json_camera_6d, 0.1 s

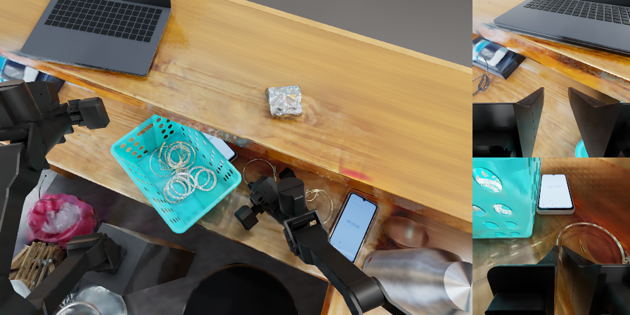R 43 80 772, -53 -36 77, 75 -62 23, 2. L -372 -118 639, -10 -53 85, 99 -13 3, 31. Camera 779, 0 -35 -94
{"right": {"position": [0.043, 0.080, 0.772], "rotation": [-0.389, -0.698, -0.601, 0.753, -0.617, 0.230], "gripper": 0.002}, "left": {"position": [-0.372, -0.118, 0.639], "rotation": [-0.097, -0.840, -0.534, 0.990, -0.134, 0.032], "gripper": 0.031}}

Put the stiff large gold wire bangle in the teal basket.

{"right": {"position": [0.044, 0.079, 0.769], "rotation": [-0.390, -0.690, -0.610, 0.749, -0.623, 0.225], "gripper": 0.000}, "left": {"position": [-0.372, -0.118, 0.639], "rotation": [-0.098, -0.840, -0.534, 0.990, -0.135, 0.032], "gripper": 0.032}}
